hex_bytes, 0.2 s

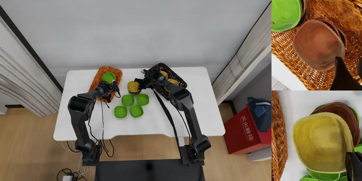R 26 1044 627, -37 92 9, 89 38 -24, 3. L -221 1032 570, -17 92 35, 40 39 -83, 25. Camera 1152, -1 87 50, 100 1 0

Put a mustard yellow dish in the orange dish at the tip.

800800800800800800FFF7FD7FC7FA800800800BBE
